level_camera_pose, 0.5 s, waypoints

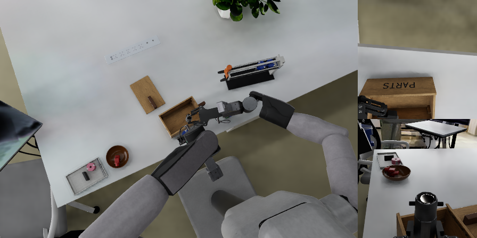R 51 979 218, -96 17 -20, -21 -4 98, 25. L 31 877 134, -14 96 24, -86 0 -52, 37. Camera 1120, 0 98 22, 100 0 0
R513745304404517480479496598025 L508719284486596524414500448037

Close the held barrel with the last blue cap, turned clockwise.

R513745304404517480479496598012 L510713298486596526413500452024
